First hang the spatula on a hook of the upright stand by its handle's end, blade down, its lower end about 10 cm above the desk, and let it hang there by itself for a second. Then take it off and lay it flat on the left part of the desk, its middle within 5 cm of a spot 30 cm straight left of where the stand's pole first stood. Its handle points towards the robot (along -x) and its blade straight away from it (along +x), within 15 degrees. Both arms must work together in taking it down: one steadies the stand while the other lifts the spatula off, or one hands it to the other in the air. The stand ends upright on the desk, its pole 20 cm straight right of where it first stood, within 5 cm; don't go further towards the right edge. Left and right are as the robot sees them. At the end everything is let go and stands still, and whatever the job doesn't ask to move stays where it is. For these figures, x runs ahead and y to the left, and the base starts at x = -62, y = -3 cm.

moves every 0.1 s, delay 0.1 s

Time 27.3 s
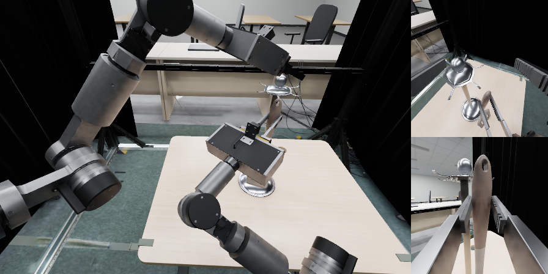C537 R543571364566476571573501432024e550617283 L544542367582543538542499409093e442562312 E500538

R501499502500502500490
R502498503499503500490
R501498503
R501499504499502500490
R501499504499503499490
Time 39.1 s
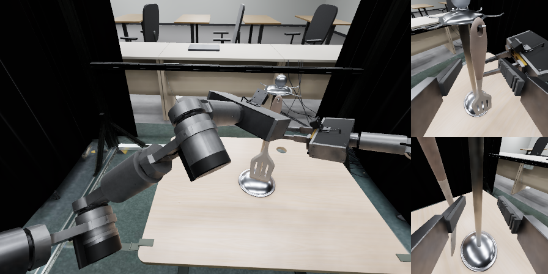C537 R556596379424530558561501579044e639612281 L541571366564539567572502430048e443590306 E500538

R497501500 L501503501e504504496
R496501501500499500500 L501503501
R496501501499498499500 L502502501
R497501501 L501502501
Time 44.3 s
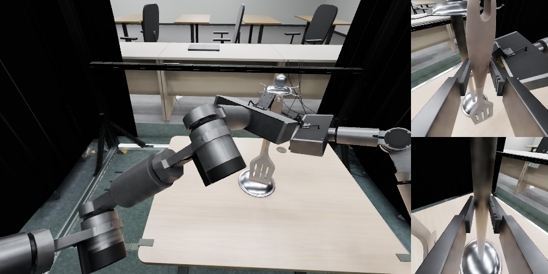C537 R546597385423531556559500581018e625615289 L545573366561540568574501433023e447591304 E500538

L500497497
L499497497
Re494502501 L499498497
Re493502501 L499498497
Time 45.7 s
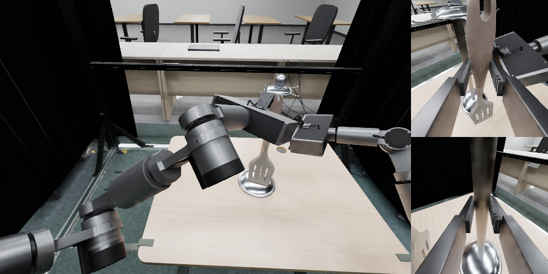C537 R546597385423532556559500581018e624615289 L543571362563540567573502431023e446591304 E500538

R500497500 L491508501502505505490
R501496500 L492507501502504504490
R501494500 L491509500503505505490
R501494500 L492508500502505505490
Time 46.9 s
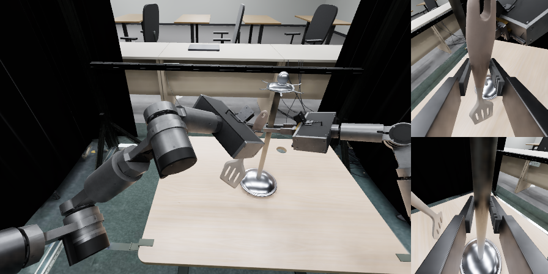C537 R547595384423533555559501581018e623615291 L533582363567548556552523418023e433596309 E500538

R504498500 L492508500502504504490
R504498500 L493508501502504505490
R505498500e496501501 L491509500502506506490
R504497500e495501501 L492507500502505504490
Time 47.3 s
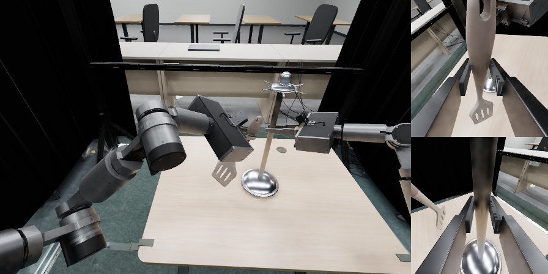C537 R549595384423533555559501581018e623615290 L529586363568552553544529415023e431597309 E500538

R504498500 L492507501502505505490e496504499
R505498500 L490509501502506506490e496503500
R505498501 L492508500502504504490
R505498501 L492508500502505504490
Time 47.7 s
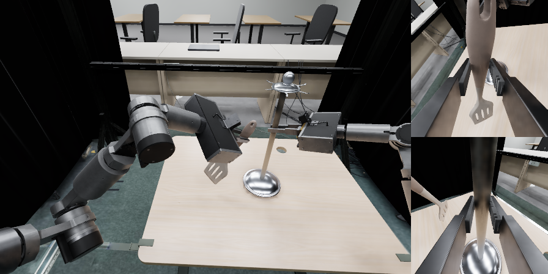C537 R551595384423533555558501581018e623615290 L525590363568555549534536413023e427598310 E500538

R506497500 L491509500502506506490
R506497500 L492507501502504505490
R506498500 L492506501502505504490
R507498500 L490509500503506506490
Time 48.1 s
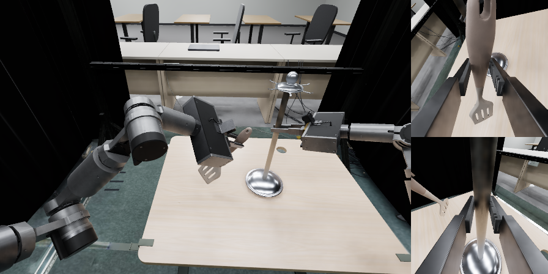C537 R553595384423533555558501581018e624615289 L522593363567558545525540412023e423598311 E500538

R506498500 L492507500502505505490
R506498500e497501501 L492507501502505504490
R508498500e497501501 L491509500503506505490e494501501
R506498500 L492508500502505505490e497500500
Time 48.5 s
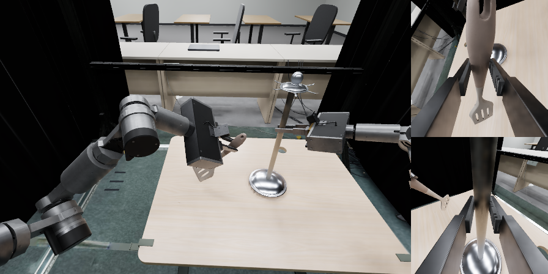C537 R556595384423533555559501581018e624615289 L518597363567562542513545412023e419597312 E500538

R506498500 L493508500502505505490
R508498500 L491509501503506506490
R507498500 L492507501502505505490
R507498500 L492507500502505505490
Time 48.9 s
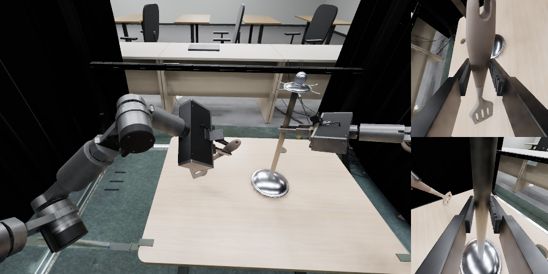C537 R559595384423533555558501581018e625615288 L515601363565566538501549413023e416596313 E500538

R509498500 L491509500503506506490
R508497500 L493507501502505504490
R507497500 L492508501502505504490
R508498500 L490509500502506506490
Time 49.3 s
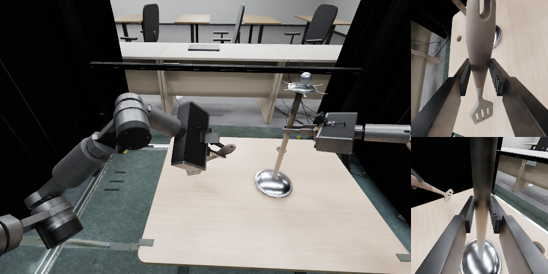C537 R562595384423533555558501581018e626615288 L512604363563569535492552415023e413595314 E500538

R507498500 L492507500502505505490
R508498500 L493507500502505505490
R510498500 L491510500503506506490
R508498501e498500501 L492507501503505505490
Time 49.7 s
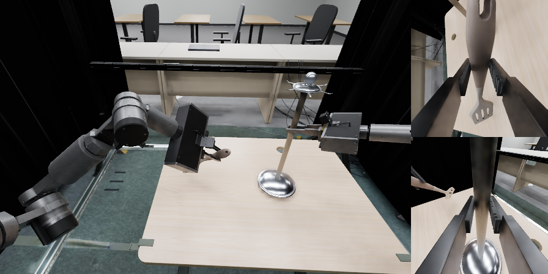C537 R565595384423533555558502581018e628614287 L508608363561573533480553418023e411594315 E500538

R507498500e497500502 L492508501502505505490
R508498500 L491509500502506506490
R508498500 L492507500502505505490e500501499
R508497500 L493507500502505504490e501503499
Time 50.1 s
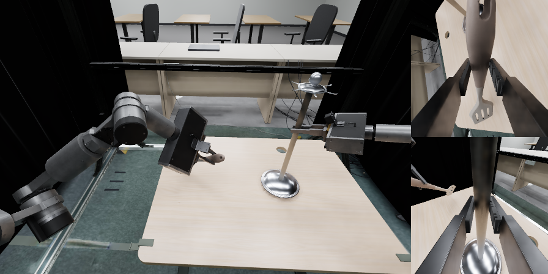C537 R569595384423533555558502581018e628614287 L504612364557576531469554422023e408593315 E500538

R510497500 L492510500503506505490
R508498500 L492508501502505505490
R508498500 L492507501502505505490
R509498500 L491509500503507506490
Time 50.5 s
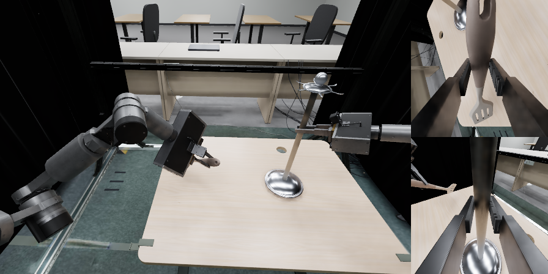C537 R573595383423533555558502581018e629613287 L500616364554580528458554427023e407593315 E500538

R508498500 L493508500502505505490
R508498500 L493508500502505505490e503503499
R509498500 L491509500503507506490e503503498
R507497500 L493508500502505505490
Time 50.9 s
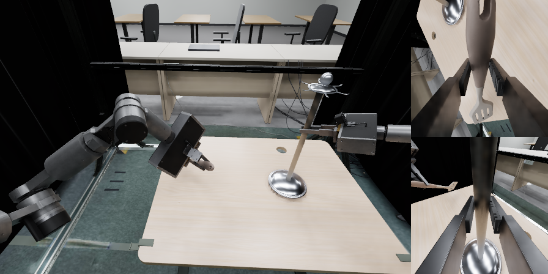C537 R576595383423533555558502581018e631613286 L497619364550583527448553433023e407592316 E500538

R507497500 L493508501502505505490
R509498500 L491510500503506506490
R508498500 L493508500502505505490
R507498500 L493507501502506505490
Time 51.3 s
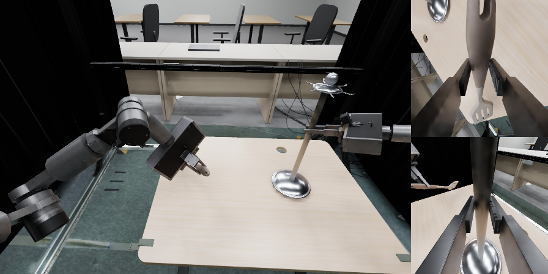C537 R579595383423533555558502581018e632612286 L494623363545585526438551440023e406593316 E500538

R508498500 L491509501503507506490e504505498
R507498500e498498503 L493508500503505505490e506507497
R508497500e498498503 L494509499502505505490
R508497500 L492510500502507506490
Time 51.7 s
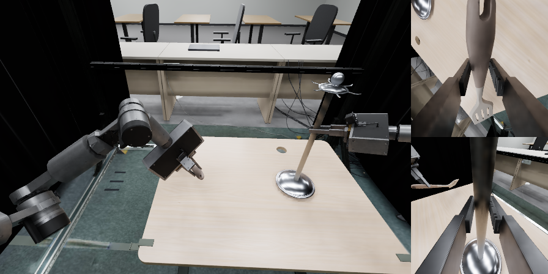C537 R583595383423533555559501581018e633611286 L491627364540588525428547449023e406593315 E500538

R507498500 L493508500502505505490
R507498500 L492508500503505505490
R507498500 L491509501503507507490e505506497
R506498500 L493508501502506505490e508508496
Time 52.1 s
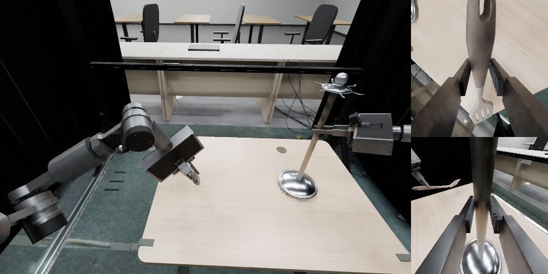C537 R586595383423533555558502581018e633611286 L487631364535590526421543456023e406593315 E500538

R506498500 L495508499502505505490
R507498500 L492510500503506507490
R506498500 L493508501502506505490
R505497500 L493508501502506505490
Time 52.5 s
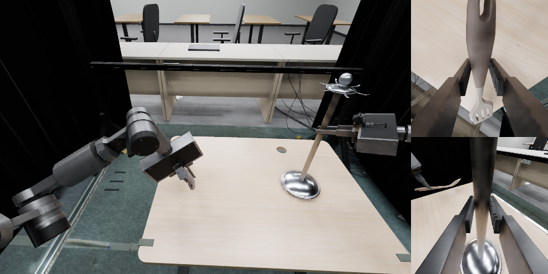C537 R589595383423533555558502581018e634610286 L484635364529592525413537467023e407596314 E500538

R506497500 L492510500503507506490e505510495
R505498500 L494508500503506505490e508512494
R504498500 L494510499502505505490
R505498500 L493511500503507507490
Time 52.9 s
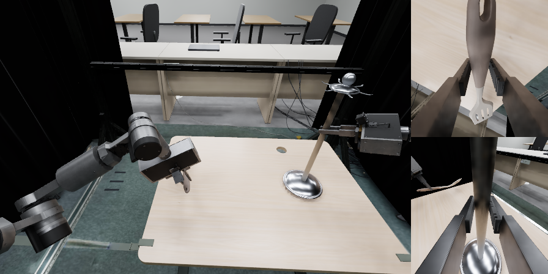C537 R590595383423533555558502581018e635610285 L481639365525593527408532475023e408598313 E500538

R504498500 L493509501502506506490
R503497500 L493508501502505505490e506509495
R504497500 L493510500503507506490e507513493
R503498500 L494510499502506506490
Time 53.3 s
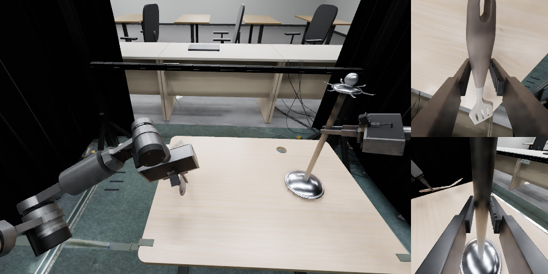C537 R592595383423533555558502581018e635609285 L478643365519594529404524485023e408599312 E500538

R502499500 L494509500502506506490
R502499500 L494510501503507506490
R502499501e497500503 L494509500503506505490e507513492
R502500501e496500503 L494508500503505505490e510515490
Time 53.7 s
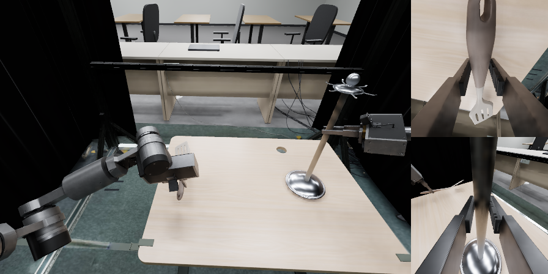C537 R594595383423533555559502581018e636609285 L475647365513594531401515496023e409601311 E500538

R501501500 L497509499502505505490
R500501500 L496508500502505505490
R500501500 L496506500502505505490
R500501500 L498506500501504503490e509511491
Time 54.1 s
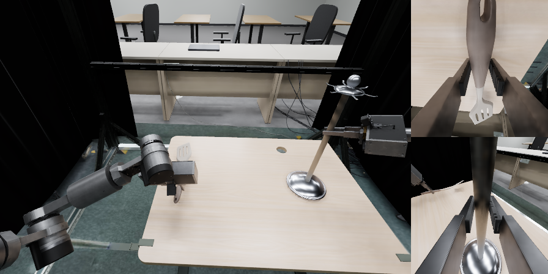C537 R594596383423533555559502581018e635610285 L474650365509594534400508505023e411605309 E500538

R500500500 L498506501501502502490e512515489
R500500500 L499507499501502502490
R500500501 L500505499501502502490
R500500501 L499504500501502502490
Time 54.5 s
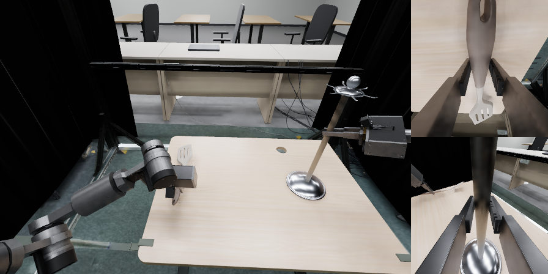C537 R594597382423532555559501581018e635610285 L473653365507593535400504508023e413609306 E500538

R500501500 L499504500e508508492
L499503500500501501490e510510491
R500500500 L500503499
L500503500
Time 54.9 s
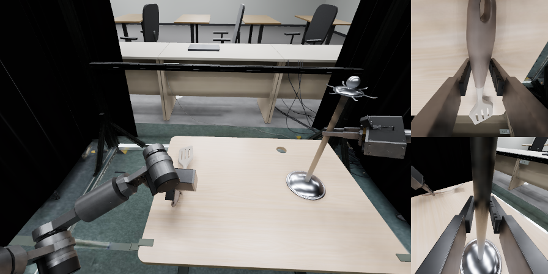C537 R594597383423532555559501581018e635610285 L472655365506593536401502511023e415612303 E500538

R500500500 L500504500
R501500500 L500504500e507507493
R500500501 L500503500e508508492
R500501500 L501504499
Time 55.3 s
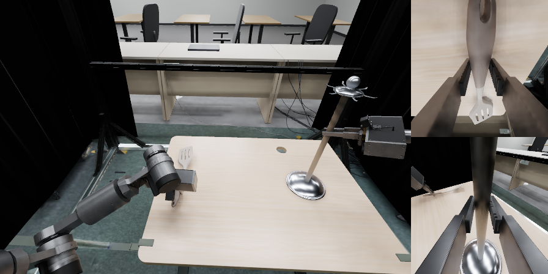C537 R594597383423532555558501581018e635610285 L472656366506593536401502511023e416613302 E500538

L500504499
L500503500
R500500501 L500503500
L500502500e505505495
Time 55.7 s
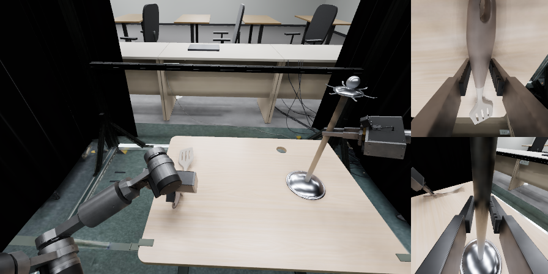C537 R594597383423532555558501581018e635610285 L473658365506593536401502511023e417615301 E500538

Le505504495
hold
hold
hold
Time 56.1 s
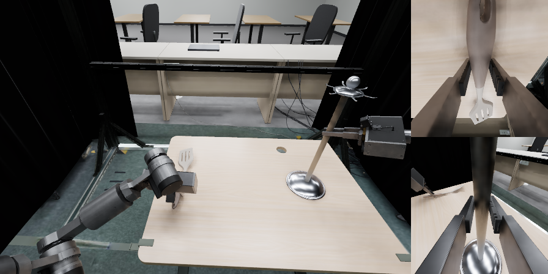C537 R594597383423532555558501581018e635610285 L472658365506593536401502511023e418616300 E500538

R500500500500499500530 L500500500500500500525
R500500500500499500530 L500500500500500500525
R500500500500500500523 L500500500500500500518
R500500500500500500510 L500500500500500500505
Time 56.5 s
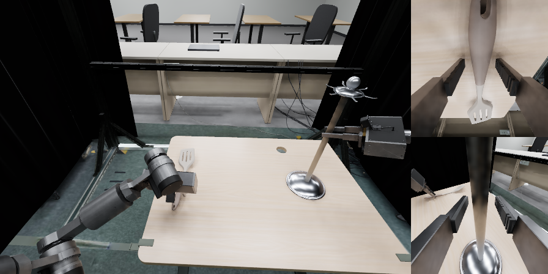C537 R594597383423531555558501581047e635610285 L472658365506593536401502511047e418616300 E500538

hold
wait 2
R503496498 L500494500
R505492496 L500489500
R511483491 L500478500
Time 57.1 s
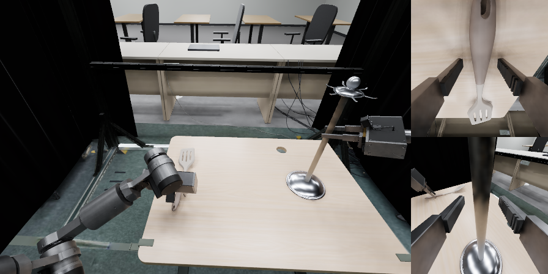C537 R594596382422532555558501582047e635610285 L472657365506593536401502511047e419615300 E500538

R518475487 L500467500
R522470486 L500459500
R523468484 L500456500
R514481491 L501475501
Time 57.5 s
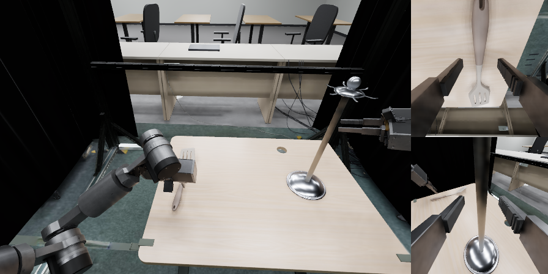C537 R602586377422532555558501582047e640605285 L472643365505593536401502510047e421610304 E500538

R504495499 L500493501
hold
hold
hold
